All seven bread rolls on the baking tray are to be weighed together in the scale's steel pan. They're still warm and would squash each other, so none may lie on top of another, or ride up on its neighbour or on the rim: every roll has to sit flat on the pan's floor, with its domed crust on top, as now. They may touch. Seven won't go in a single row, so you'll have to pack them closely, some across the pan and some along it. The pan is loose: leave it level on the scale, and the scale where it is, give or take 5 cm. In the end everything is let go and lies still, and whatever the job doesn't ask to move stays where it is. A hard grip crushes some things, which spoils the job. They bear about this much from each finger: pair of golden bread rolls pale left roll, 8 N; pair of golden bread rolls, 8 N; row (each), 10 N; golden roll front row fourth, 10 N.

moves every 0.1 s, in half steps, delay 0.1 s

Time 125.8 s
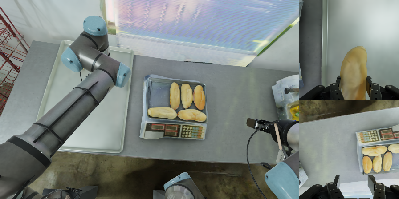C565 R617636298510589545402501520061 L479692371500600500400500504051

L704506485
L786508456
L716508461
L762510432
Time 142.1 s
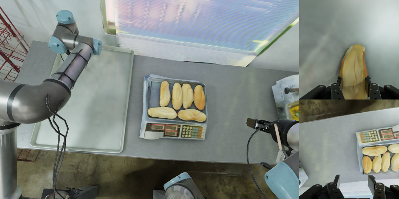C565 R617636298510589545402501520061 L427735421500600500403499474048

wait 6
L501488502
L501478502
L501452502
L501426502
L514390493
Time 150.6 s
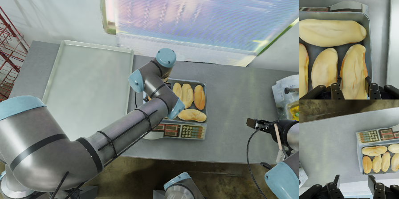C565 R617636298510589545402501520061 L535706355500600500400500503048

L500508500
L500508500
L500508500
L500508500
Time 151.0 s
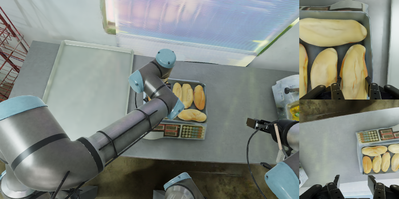C565 R617636298510589545402501520061 L535707355500600500400500503048

L500508500
L500508500
L500508500
L500508500
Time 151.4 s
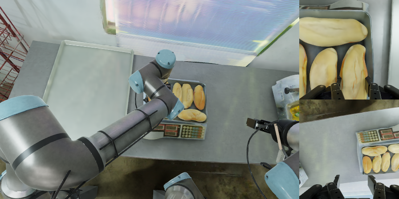C565 R617636298510589545402501520061 L535708355500600500400500503048

L499506498
L499504498
hold
hold
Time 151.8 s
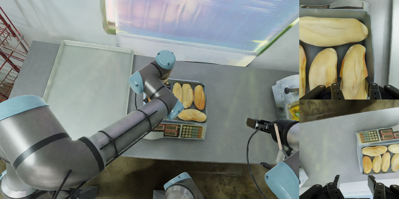C565 R617636298510589545402501520061 L535709355500600500400500503048

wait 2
L500500500500498500506
L500500500500498500506
L500492500500498500506
L500484500500500500506
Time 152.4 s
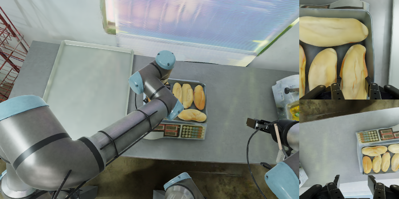C565 R617636298510589545402501520061 L535709355500600500400500502052

L498456501
L499428503
L513388504
L528358506
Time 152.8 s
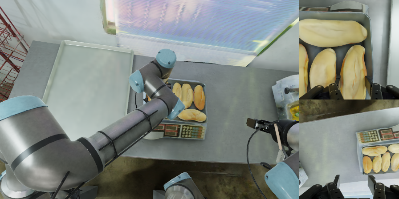C565 R617636298510589545402501520061 L535704354499600500400499502053

L555342510
L578336512
L568372510
L581384512
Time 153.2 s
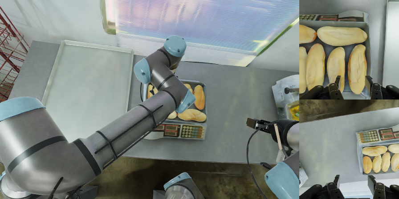C565 R617636298510589545402501520061 L542686356500600500400500503053

L592388513
L575414511
L556438507
L531464504
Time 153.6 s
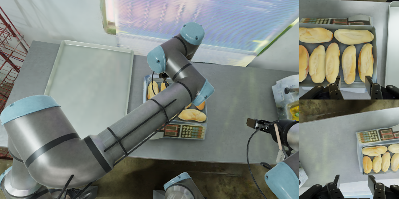C565 R617636298510589545402501520061 L551674357500600500400500503053

L517482502
L508492503
L505496502
hold
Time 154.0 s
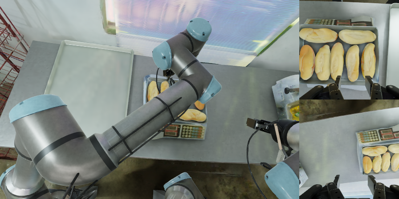C565 R617636298510589545402501520061 L553672357500600500400500503053

hold
hold
hold
hold
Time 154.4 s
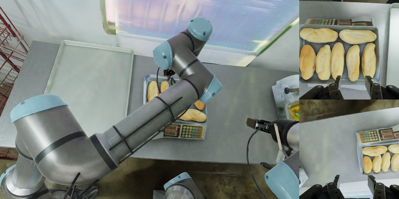C565 R617636298510589545402501520061 L554672357500600500400500503053

hold
hold
hold
hold
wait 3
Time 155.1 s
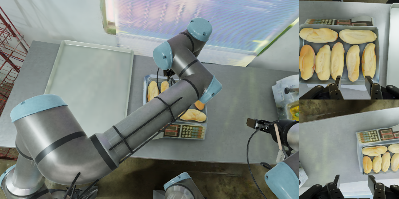C565 R617636298510589545402501520061 L554672357500600500400500503053

hold
hold
hold
hold
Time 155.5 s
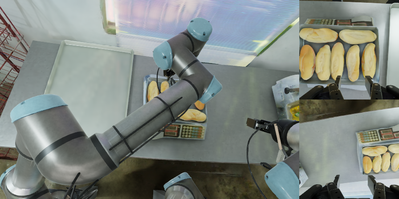C565 R617636298510589545402501520061 L554672357500600500400500503053

done
